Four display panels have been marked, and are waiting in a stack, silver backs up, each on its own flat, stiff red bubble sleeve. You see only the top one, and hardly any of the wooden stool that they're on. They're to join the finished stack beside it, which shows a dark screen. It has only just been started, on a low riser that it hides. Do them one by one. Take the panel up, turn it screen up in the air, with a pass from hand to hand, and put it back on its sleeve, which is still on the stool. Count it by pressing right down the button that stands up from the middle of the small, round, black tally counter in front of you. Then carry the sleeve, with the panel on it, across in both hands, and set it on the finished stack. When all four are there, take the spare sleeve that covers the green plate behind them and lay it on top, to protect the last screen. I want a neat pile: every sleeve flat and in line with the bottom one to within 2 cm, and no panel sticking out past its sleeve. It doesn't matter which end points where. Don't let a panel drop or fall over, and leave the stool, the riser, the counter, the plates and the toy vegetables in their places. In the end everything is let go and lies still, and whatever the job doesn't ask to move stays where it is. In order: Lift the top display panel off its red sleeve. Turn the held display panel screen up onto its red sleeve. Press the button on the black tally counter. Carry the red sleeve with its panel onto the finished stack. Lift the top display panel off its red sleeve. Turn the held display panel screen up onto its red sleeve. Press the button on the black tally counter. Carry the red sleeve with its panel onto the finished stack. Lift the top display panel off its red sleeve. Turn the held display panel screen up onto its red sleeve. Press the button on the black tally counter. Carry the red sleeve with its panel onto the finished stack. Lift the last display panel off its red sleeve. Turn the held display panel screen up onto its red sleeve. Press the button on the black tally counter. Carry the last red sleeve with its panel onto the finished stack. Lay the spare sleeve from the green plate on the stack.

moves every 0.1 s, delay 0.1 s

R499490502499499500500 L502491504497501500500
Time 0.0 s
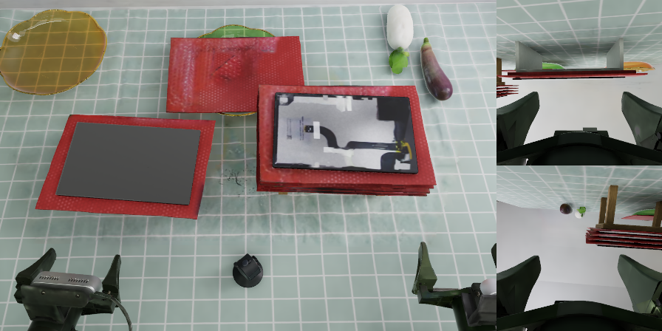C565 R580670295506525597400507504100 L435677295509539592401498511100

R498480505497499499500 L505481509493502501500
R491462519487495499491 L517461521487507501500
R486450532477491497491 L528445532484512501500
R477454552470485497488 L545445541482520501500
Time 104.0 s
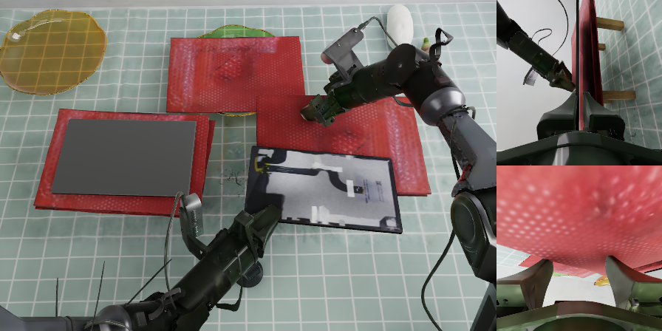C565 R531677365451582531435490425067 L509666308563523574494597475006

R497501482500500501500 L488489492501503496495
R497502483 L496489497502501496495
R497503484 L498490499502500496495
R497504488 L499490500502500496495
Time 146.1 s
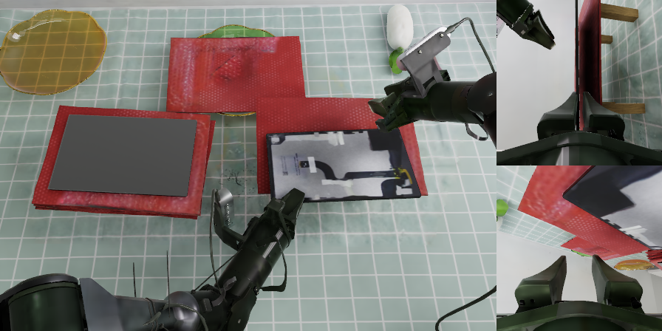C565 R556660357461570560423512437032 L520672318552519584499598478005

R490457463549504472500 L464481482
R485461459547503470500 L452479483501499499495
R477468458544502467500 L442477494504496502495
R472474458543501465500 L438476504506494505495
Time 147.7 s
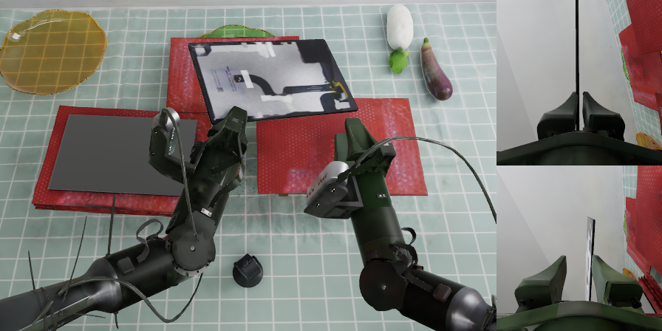C565 R536643331486503599475597494032 L500638336527516595472596492005

L535492499502499498495
L520491499502499497495
L509491500502499497495
L505490501502499497495
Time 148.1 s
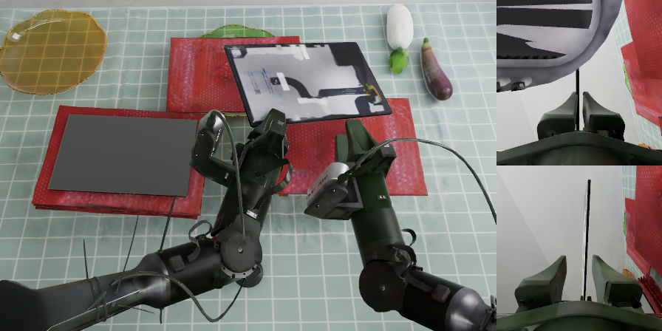C565 R536643331486503599475597494032 L511639336527516595471595492005

L504490501502499497495
L504490500
L504490500
L504492500
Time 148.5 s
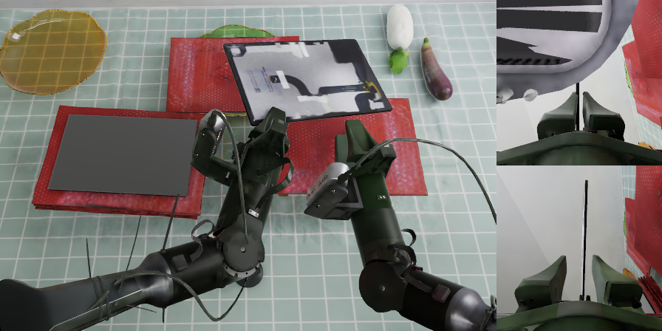C565 R536643331486503599474596494032 L511638336526515595472596493005

L502495500
L501498500
hold
hold
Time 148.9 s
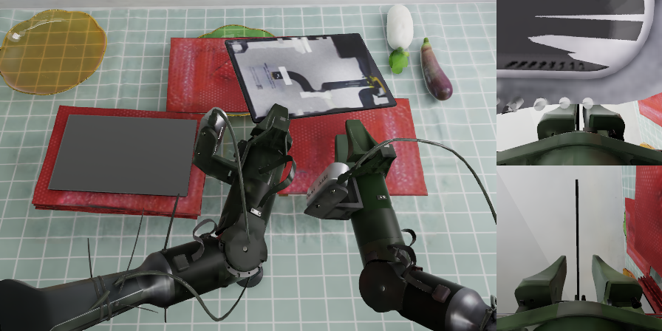C565 R536643331486503599474596494032 L512636336526514596473596494005

R500500503
R500500507
R500500514
R498498520
R495496523
R494496525
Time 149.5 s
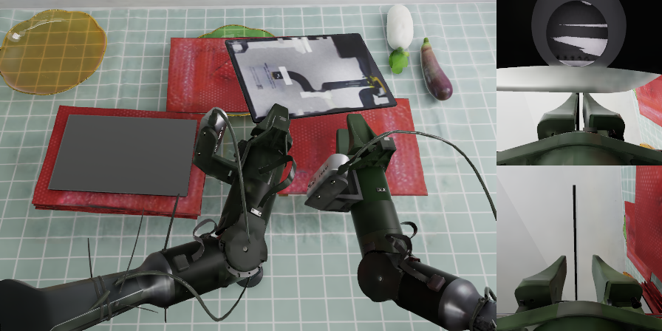C565 R537644335488504599474596493032 L512636336526514596473596494005

R494497523
R494497520501498499500
R494497513
R496497508
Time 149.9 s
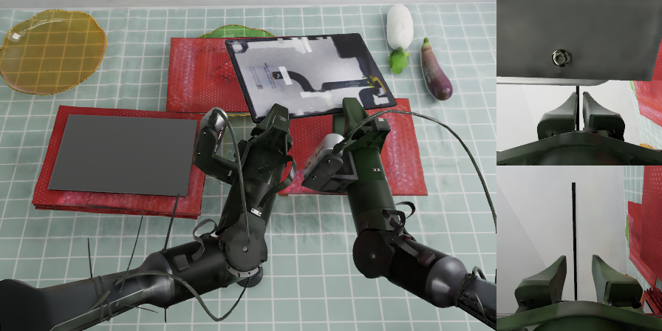C565 R536644342488503599475596494032 L512636336526514596473596494005

R497497504500499500468
R497496503500499500468
R497496503500499500483
R497498502
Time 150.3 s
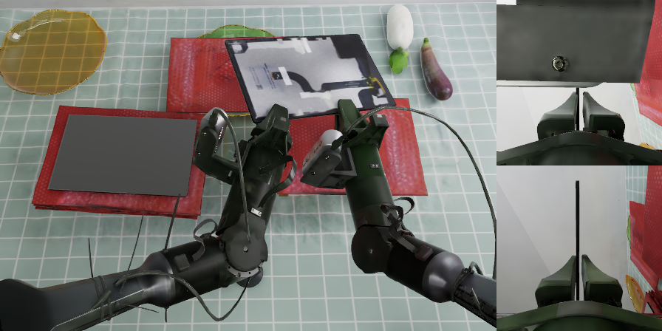C565 R536644343488503599475597494006 L512637336526514596473596494005

R497498501
R498498501
R498499501
R499499500 L502500499
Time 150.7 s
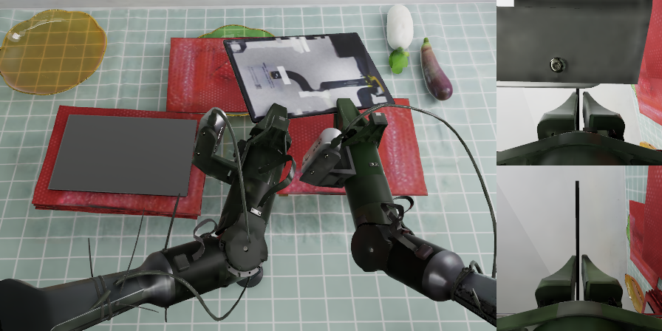C565 R535644343487503599475597494006 L511636337525513596473596494005

R499498500 L502501499499501500526
R499498500 L502501499499501500526
R500497500502500500496 L501502496499501501518
R502491500504501500496 L500505494
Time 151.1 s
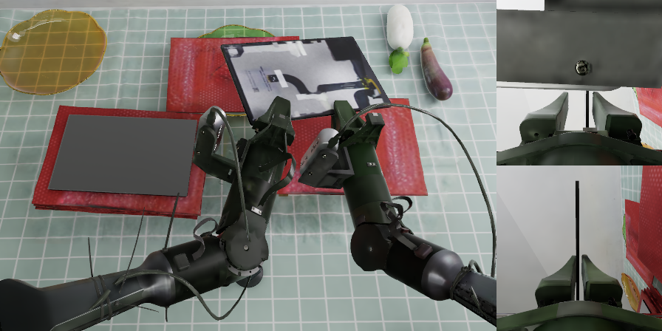C565 R535645343486506599476597491006 L512635337526513596475597494029

R503491500504501501496 L496505484
R502492500503501501496 L492504474498501503500
R502492499502501508496 L482506463500505502500
R503492499501501515496 L473509456502509501500
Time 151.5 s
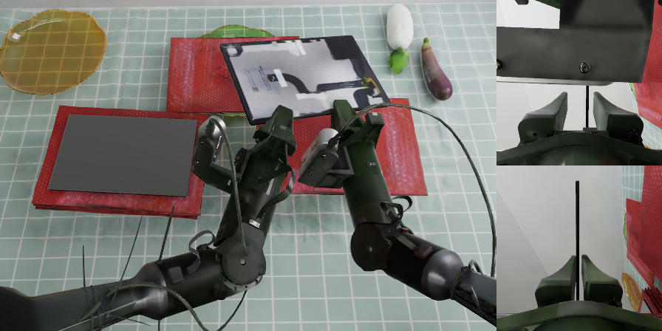C565 R534645343486505599475596491006 L512634331529513595476597494030

R503493497498501531496 L464518451503517498500
R502493494496501545496 L460525447503523495500
R502494493495502555496 L463535445500528494500
R503495492494502560496 L469544443497531495500
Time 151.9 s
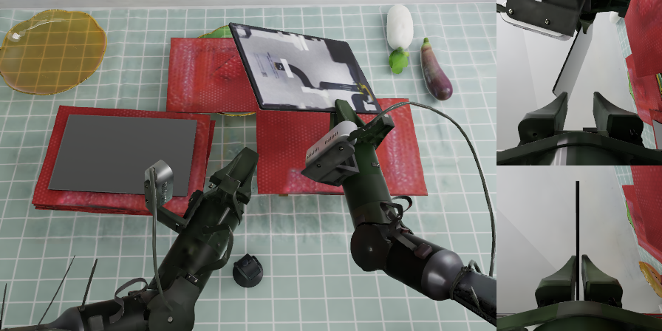C565 R534645343485505599446583488006 L499637314547507588481598502030

R505497491493503562496 L477556447492529499500
R505499491492503562496 L481564452487526503500
R505502491491503562496 L489573461481521509500
R505504492491503561496 L495579467478517514500
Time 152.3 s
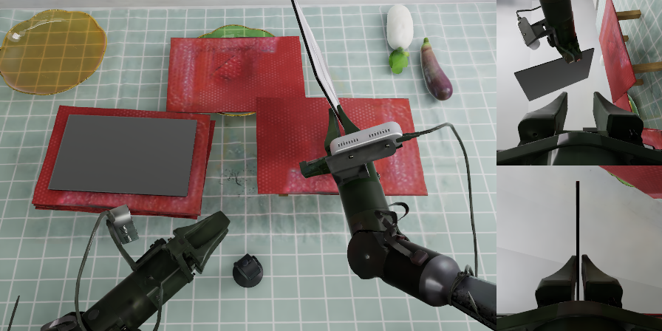C565 R533646341485506599406531484006 L492651297573510568487599499030

R504507492490504561496 L500572476479512517500
R503509492490504561496 L501562484481508516500
R503514492489505560496 L499543492487504512500
R503518492489506559496 L496528496493501508500
